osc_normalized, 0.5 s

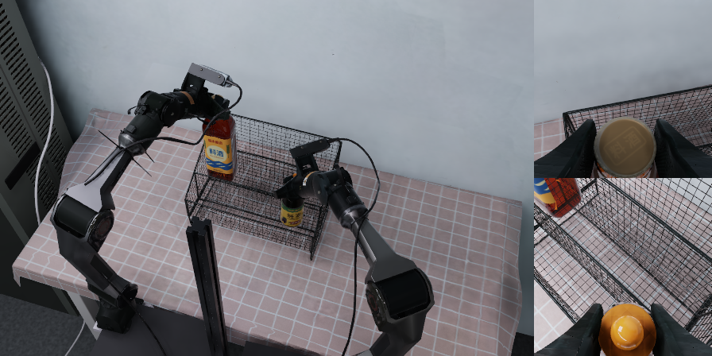R 320 -36 256, 49 44 -76, 65 -76 -2, 30. L 406 176 388, 80 -22 -56, -26 -96 0, 35. Camera -447 -192 1223, 61 18 -77, 28 -96 0

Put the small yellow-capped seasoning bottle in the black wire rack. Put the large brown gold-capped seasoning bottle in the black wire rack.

[-0.002, -0.004, -0.224, 0.000, 0.000, 0.000, 1.00, -0.003, 0.002, -0.364, 0.011, 0.008, 0.003, 1.00]
